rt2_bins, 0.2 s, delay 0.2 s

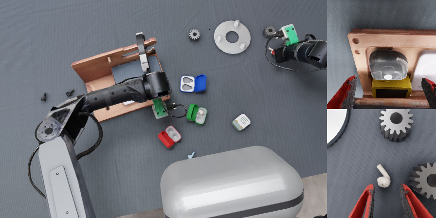R 534 -420 34, 50 6 -86, 11 -99 0, 26. L 472 56 70, 26 3 -96, -11 99 0, 68. Camera 165 84 1024, 24 -5 -97, -21 -98 0

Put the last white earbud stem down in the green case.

0 130 128 123 128 128 128 189 128 128 128 128 128 128 80
